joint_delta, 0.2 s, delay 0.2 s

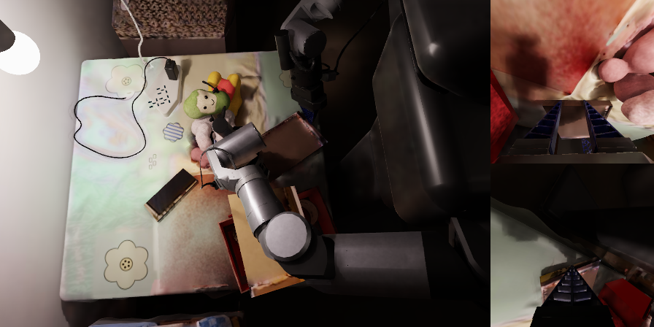R joints 4 -66 35 -117 -74 59 78, 100 -207 17, -26 40 -88, -56 68 47, 0. L joints -74 11 -82 -61 84 68 -3, 277 -72 15, -19 -10 -98, 47 -88 0, 45. Camera 331 194 956, -2 -28 -96, -100 6 0

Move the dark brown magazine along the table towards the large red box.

R489509500502502504505500 L502497499493498499493499
